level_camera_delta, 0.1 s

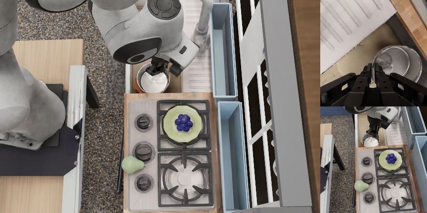R 8 1050 437, 0 100 1, -61 1 -80, 6. Camera 1027, 0 96 29, 100 0 0

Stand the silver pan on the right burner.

R498477500500500500494
